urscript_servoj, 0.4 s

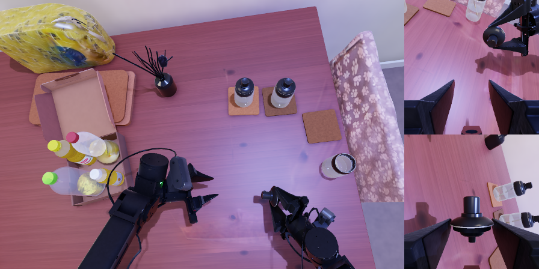R joints 29 73 25 21 -3 118, 313 -116 102, 75 48 -45, 60 -20 78, 55. L joints -20 99 69 -28 49 31, 336 55 148, 10 -82 -57, -92 -29 26, 46. Camera 298 -5 851, 25 12 -96, 1 -99 -12
servoj([0.5084, 1.2821, 0.4392, 0.3662, -0.0486, 2.0571]) # right
rq_move(95) # right
servoj([-0.3471, 1.7329, 1.1985, -0.4801, 0.8513, 0.5421]) # left
rq_move(123) # left

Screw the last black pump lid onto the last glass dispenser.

servoj([0.6307, 1.3966, 0.4295, 0.6605, 0.0348, 2.1567]) # right
rq_move(213) # right
servoj([-0.4154, 1.8062, 1.1093, -0.1089, 1.0549, 0.1949]) # left
rq_move(126) # left
